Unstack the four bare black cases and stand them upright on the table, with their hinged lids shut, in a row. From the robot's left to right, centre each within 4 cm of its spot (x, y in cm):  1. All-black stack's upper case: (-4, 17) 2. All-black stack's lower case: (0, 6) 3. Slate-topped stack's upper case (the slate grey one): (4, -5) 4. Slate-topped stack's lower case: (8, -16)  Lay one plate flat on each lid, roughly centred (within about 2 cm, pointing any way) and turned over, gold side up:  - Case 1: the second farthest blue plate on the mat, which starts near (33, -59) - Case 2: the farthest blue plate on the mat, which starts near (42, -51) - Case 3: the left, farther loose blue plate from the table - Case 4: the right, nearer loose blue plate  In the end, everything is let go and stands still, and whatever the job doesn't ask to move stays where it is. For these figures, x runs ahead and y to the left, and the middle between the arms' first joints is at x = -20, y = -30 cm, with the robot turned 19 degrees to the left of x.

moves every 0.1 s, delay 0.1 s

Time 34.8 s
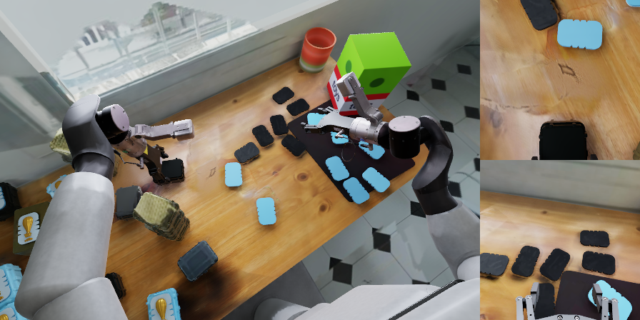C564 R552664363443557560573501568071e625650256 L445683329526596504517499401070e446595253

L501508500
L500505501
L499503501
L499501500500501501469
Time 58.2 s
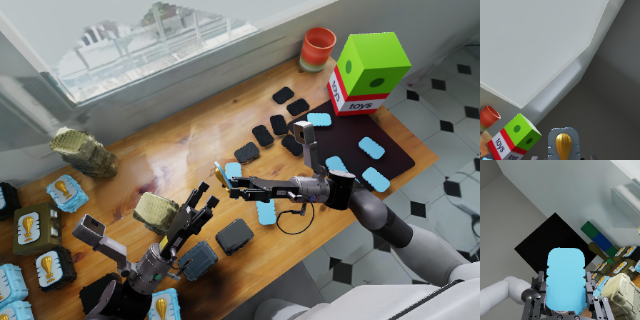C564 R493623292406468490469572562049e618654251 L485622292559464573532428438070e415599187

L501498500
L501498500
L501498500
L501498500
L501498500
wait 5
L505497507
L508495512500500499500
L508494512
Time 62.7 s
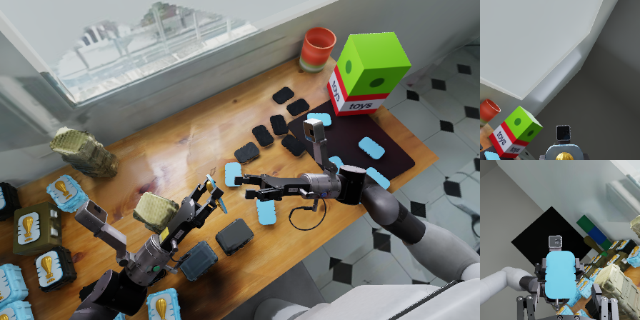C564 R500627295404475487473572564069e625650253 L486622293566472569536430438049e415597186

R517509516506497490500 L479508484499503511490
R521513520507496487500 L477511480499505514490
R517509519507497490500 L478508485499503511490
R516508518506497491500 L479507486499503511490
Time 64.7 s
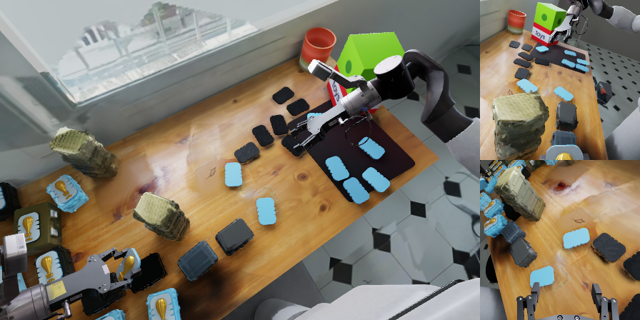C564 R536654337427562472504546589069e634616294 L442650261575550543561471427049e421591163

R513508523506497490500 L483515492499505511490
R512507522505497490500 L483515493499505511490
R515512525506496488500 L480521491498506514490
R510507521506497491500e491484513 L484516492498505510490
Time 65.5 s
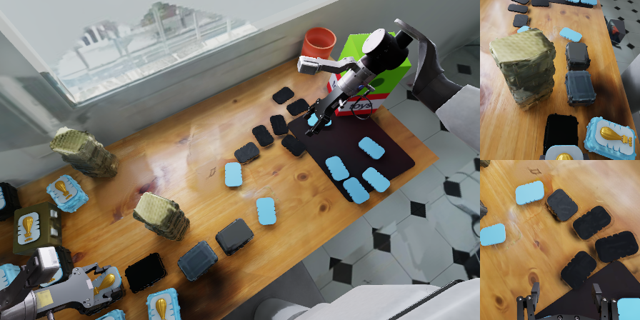C564 R548664357453586480508527596069e625605305 L427666253558576530557488419049e420591165

R516513525507496487500 L482524491498506514490
R512509520506497490500 L489518494499505510490
R511508519506497489500 L492518494498505510490
R515512522507496487500e483487511 L489522493498506512490
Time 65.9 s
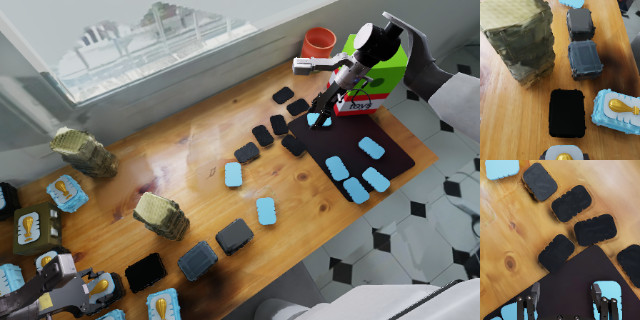C564 R555670366470594486508517598069e620601309 L420674250544586524553497415049e420591165

R510509517505496490500 L494517495498505509490
R509507516504497491500 L500512498499502504490
R509509515504497491500 L502510500500501502490
R508509512504498492500 L501510499
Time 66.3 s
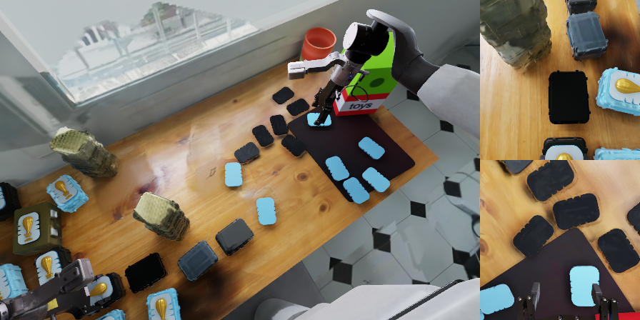C564 R560674373484599493505508600069e614597312 L417680249537590522551500414049e420591166

R506507510503498494500e490488505 L502508499499502501490
R503504506502499496500e492486504 L501506499
R505502506502499495500 L501503500
R504503504502498496500
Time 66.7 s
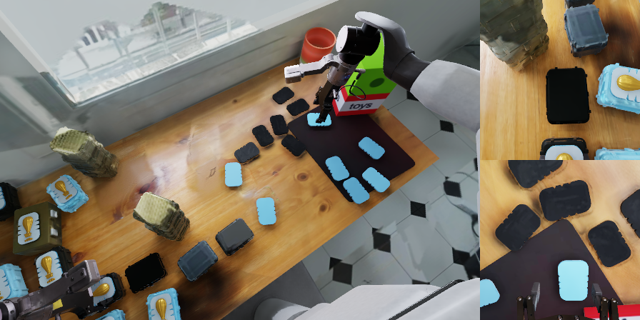C564 R562676376492600496504504600069e611595314 L418682249537591521549500413049e419591166

R503504504502498496500
R502504504502499496500
R502505504502499496500e492491503
R503505504502499496500e492490503
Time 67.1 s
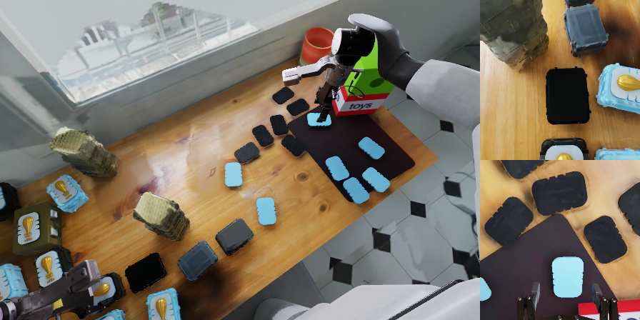C564 R563678378497600499502501600069e609594315 L418682249537591521549500413049e419591167

R504501504501499496500
hold
hold
hold
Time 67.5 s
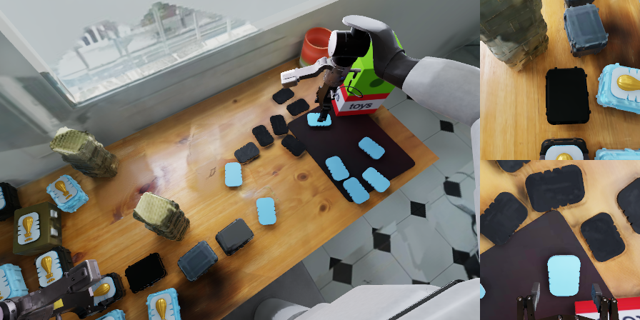C564 R564679379500600500502500600069e607592315 L418682249537591521549500413049e419591167

hold
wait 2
R500509500 L500500500500500500522
R500519500500499501500 L500500500500500500522
R500525499 L500500500500500500518
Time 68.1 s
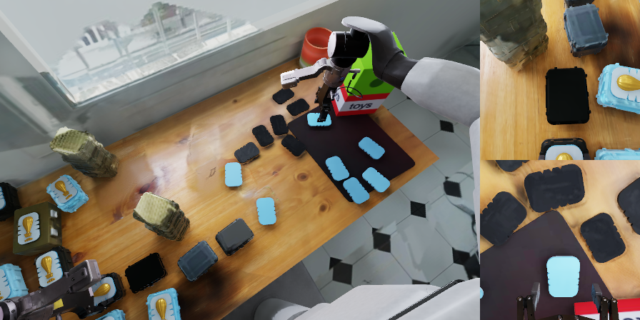C564 R564682379500600500501500600069e606594316 L418682249537591521549500413067e419591167

R500525499 L500500500500500500505
R500520499 L501493500500499499500
R500516498 L501486500500499497500
R499511499 L507480503502497492500
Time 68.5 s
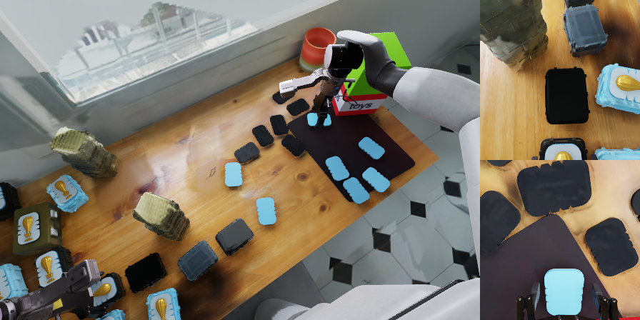C564 R564689379500600500500500600069e604597316 L418681249538590520549499413070e419591166

R499508499e495498501 L512479504503495488500
R499505500e496496501 L515479504502494486500
R502502501 L516479504502494486500
R500501500500500500460 L517479505502494486500
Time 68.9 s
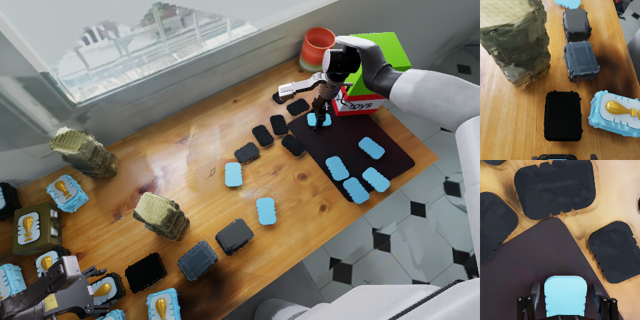C564 R564692379500600500501500600069e603597316 L425672251554580527555491417070e420591165

R500500500500500500460 L518479505502494486500
R500500500500500500471 L520479505502494486500
R500500500500500500479 L521479504502494486500
R497490497499500502479 L523479504501495486500
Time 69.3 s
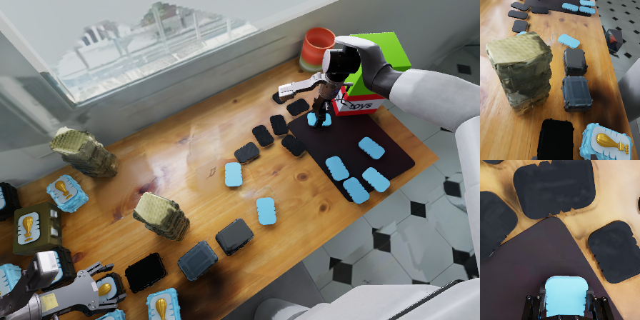C564 R564692379500600500500500600049e604597316 L433663253566567535559482422070e421591163

R495480494497501504479 L524480504501495486500
R488476487495502507490 L521483503502495488500
R481477481493502509490e510486498 L517487502501496490500
R479477478492502510490e509486498 L516487502501496490500
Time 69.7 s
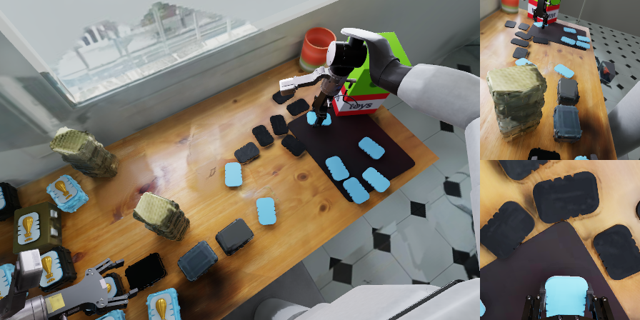C564 R559684373490599492502508600049e606594315 L441656255574553541561473425070e422591160

R490485489496501506490 L511492501501498494500
R490487488496501506490 L511493501500498494500
R483483480494502508490 L515489503501497492500
R479478477493502509490 L517488503501497491500
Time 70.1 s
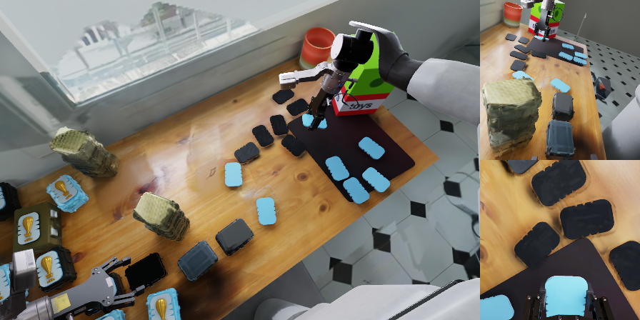C564 R553678366480597485503516599049e609591315 L447652257578545544560467427070e423591159

R486485484495501506490 L511492501500498494500
R486486485495501506490 L511492502501497494500
R481482479493502508490e507491497 L515489503501496491500
R479478477493502510490e509490496 L518489503501497490500
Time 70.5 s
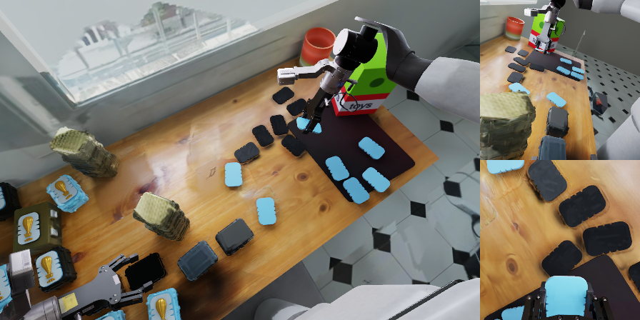C564 R545671358469592476503526596049e613589313 L452648258580536548560462430070e423592158

R489486486496501506490 L512493502501498494500
R488487485496501505490 L512493502501498494500
R482482479494502507490 L515489504501497492500
R479478477493502509490 L517489505501497491500
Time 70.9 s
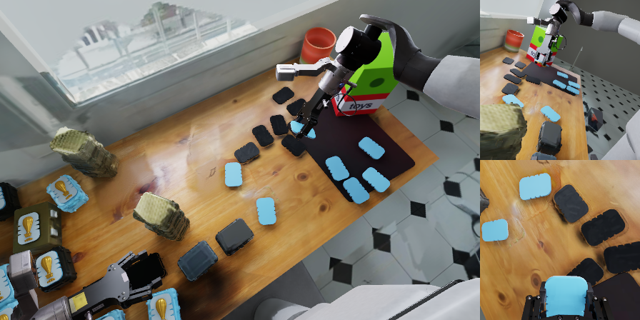C564 R540665352462588471502533595049e615587312 L456645260581528551559458431070e424592157

R487486485496501506490 L512492503501498493500
R487487484496501506490 L512494503500498493500
R482483479493502508490 L515491506501497492500
R480480476493502509490 L518490506501497491500
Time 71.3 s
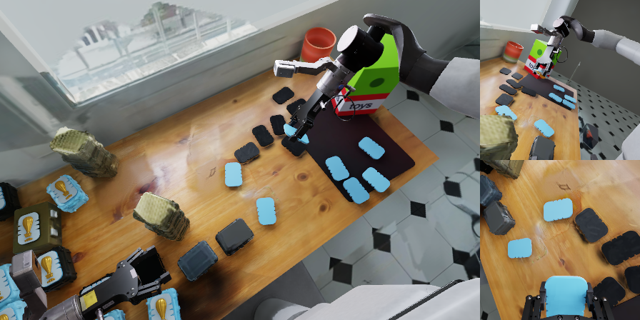C564 R532657343451579464500541591049e618587311 L462641262581517556557452433070e424592157

R487487484496501506490e505496497 L513493504501498494500
R488486484495501506490e504496498 L513494505501498494500
R484482481494501507490 L515492508501498491500
R481479477494501508490 L518492508501498490500
